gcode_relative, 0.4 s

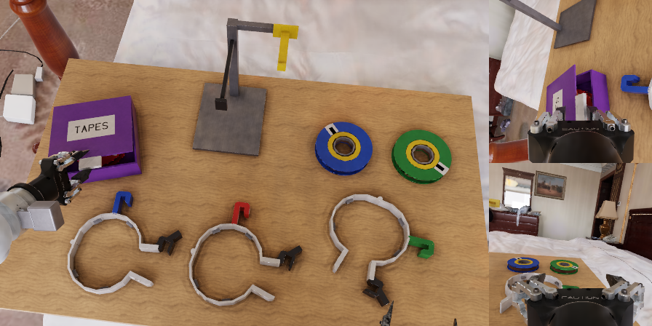R 339 -308 228, 98 -16 -9, -15 -98 12, 101. L 524 351 206, 77 -15 -61, -63 -23 -74, 35. Camera 151 -32 1072, 44 7 -90, 17 -99 0

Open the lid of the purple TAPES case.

T2 G91 G1 X36.4 Y13.0 Z66.1 A-2.0 B5.2 C-0.1 S34.2
